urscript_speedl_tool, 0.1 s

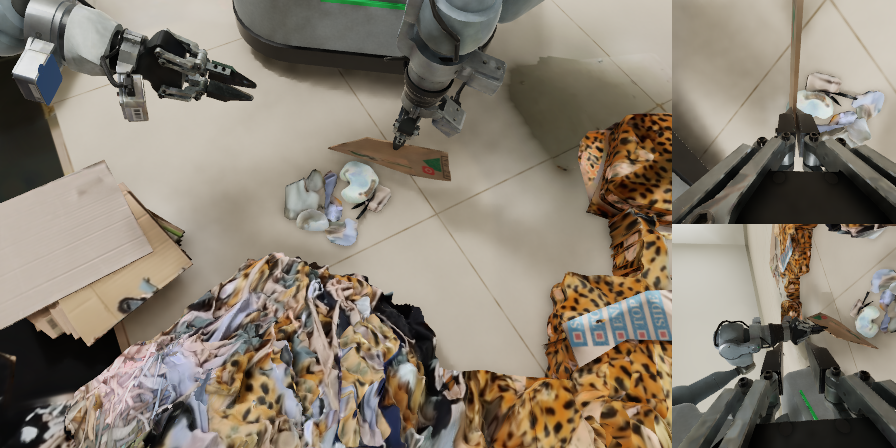R -107 445 393, 95 30 -9, -30 95 3, 25. L 126 645 447, -9 99 4, -35 1 -94, 3. Camera 752, 2 91 41, 100 -3 0

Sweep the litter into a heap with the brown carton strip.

speedl(in_tool([0.000, 0.000, 0.000, 0.00, 0.00, 0.00]), a=5) # right
rq_move(191) # right
speedl(in_tool([0.003, 0.010, 0.016, 0.00, 0.00, 0.00]), a=5) # left
rq_move(255) # left
